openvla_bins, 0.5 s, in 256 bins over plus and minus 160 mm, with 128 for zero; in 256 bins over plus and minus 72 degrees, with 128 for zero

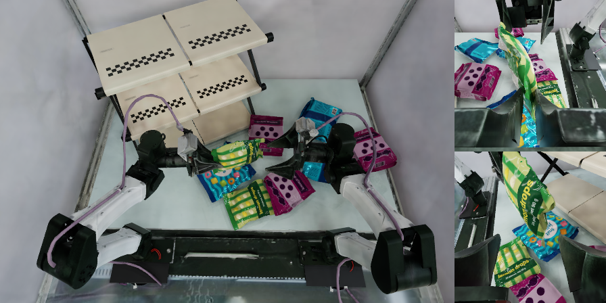R 130 12 814, -99 -9 12, 14 -80 58, 84. L -22 30 804, 100 -4 2, 4 87 -49, 14. Camera 950, -2 -51 -86

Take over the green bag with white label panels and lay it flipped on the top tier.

96 127 137 124 128 127 193 129 127 128 128 128 127 0
